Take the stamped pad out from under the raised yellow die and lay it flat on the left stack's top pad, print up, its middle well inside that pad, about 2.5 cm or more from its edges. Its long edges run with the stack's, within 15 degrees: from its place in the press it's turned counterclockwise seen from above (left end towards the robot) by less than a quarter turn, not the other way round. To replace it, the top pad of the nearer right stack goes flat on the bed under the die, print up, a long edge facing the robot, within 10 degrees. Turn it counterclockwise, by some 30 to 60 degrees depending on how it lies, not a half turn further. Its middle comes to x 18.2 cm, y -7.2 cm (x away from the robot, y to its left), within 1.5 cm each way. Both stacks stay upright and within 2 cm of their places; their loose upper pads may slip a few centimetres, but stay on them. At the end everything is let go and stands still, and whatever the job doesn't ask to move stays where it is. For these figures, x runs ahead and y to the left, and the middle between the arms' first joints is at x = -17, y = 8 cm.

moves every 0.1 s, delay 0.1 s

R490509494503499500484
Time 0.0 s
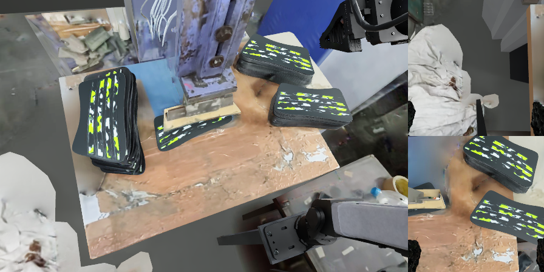C564 R567569330484589543595501531094 L397568278486589543595500531094

R481519488506498501484
R474522483510497501492
R473514484515498502483
R473510489518500503483
R474511493517501504491
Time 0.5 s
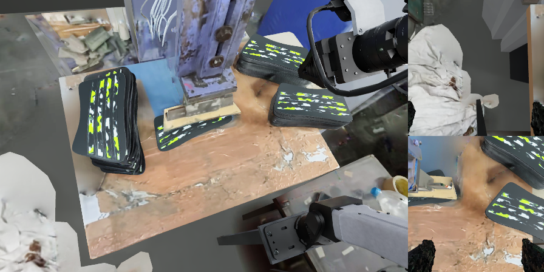C564 R557582320481587545592499540063 L397568278486589543595500531094

R474513495516502504484
R474513496517503504484
R475512495517503505491
R475511495517504506483
R475510497518504507484
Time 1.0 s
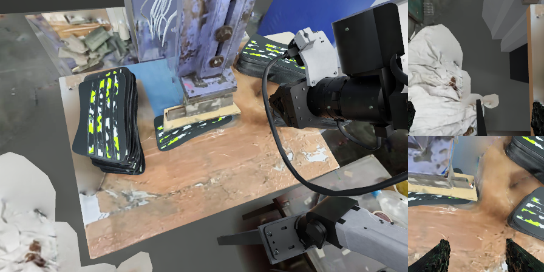C564 R545594312477581554588494547039 L397568278486589543595500531094

R474511498517504507492
R474512500517505507486
R472511501517505508486
R472510502516505508493
R471511504515506509494
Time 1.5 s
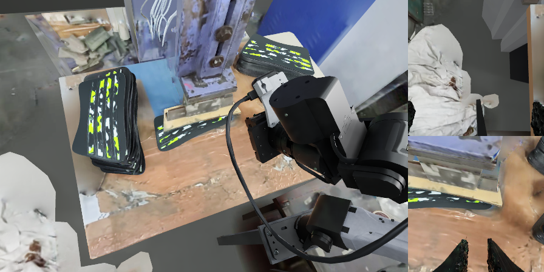C564 R534606306473573563585488551018 L397568278486589543595500531094

R470512506514506509494
R469515506512505508500
R468516507512505509495
R465514508512504510500
R465513507512503510500
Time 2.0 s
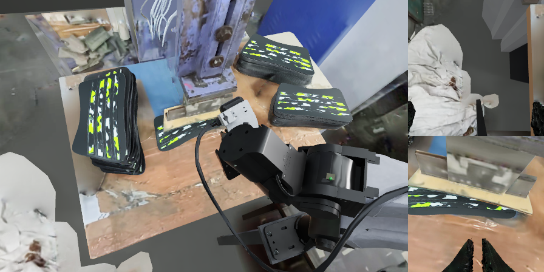C564 R523619305472566570584482551007 L397568278486589543595500531094

R463513507512503511500
R463513506512502511500
R463513506512502511500
R467511508511502511493
R472508510509502511493
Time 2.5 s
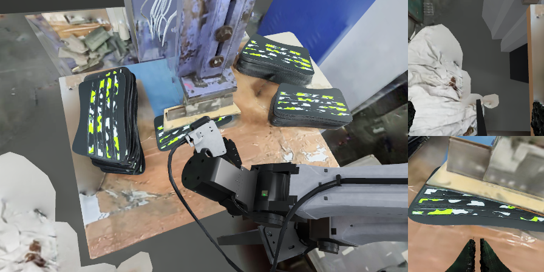C564 R511631304469559574583478552000 L397568278486589543595500531094

R477505511508503510500
R481501509507502509500
R486500510506502507500
R489498510505501506500
R492499510505502504500
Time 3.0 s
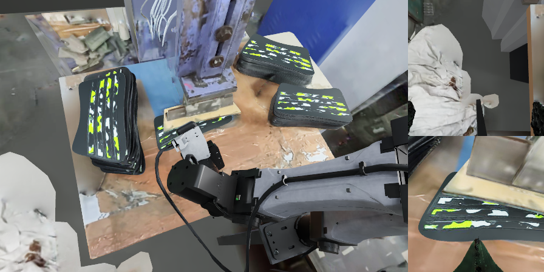C564 R505636306466554577584482551000 L397568278486589543595500531094

R494500509504502503500
R496501510503502502500
R497500511503502503500
R496501511503502503500
R496500508503501502500
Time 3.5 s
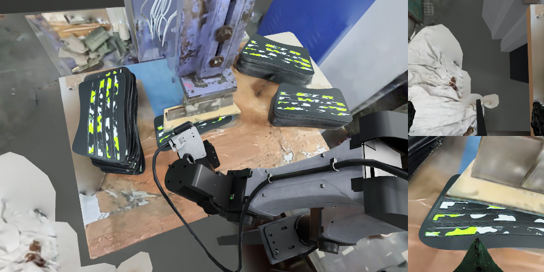C564 R503639308465553578585482550000 L397568278486589543595500531094

R497499506
R497496505
R498496505
R499497505
R500497505
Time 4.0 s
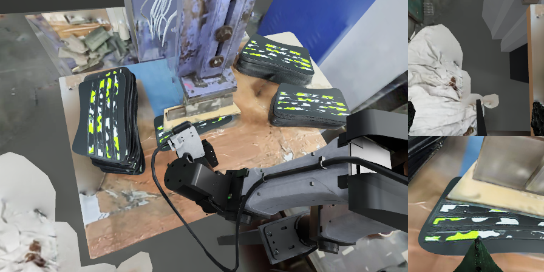C564 R503639309465552578585483550000 L397568278486589543595500531094

R500498504
R499498502
hold
hold
hold
